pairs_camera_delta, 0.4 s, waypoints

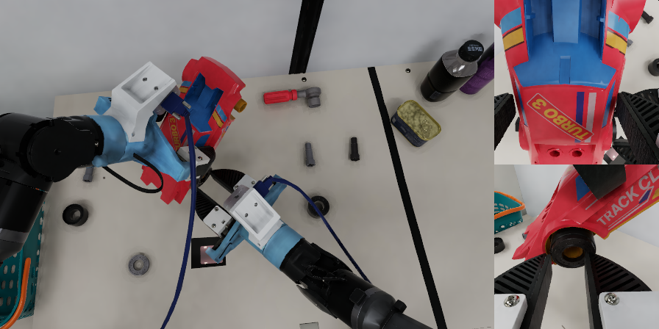R -65 37 586, -71 -51 49, 67 -71 24, 30. L -104 -49 543, 41 -13 90, 75 61 -25, 93. Camera 723, -1 -33 -94

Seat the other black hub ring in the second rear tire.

R: position x=-10 y=-10 z=+5 rotation rx=-0.6 ry=+0.6 rz=+0.2 grip=-3 | L: position x=-4 y=-2 z=+1 rotation rx=+0.5 ry=-0.6 rz=-0.1 grip=-39
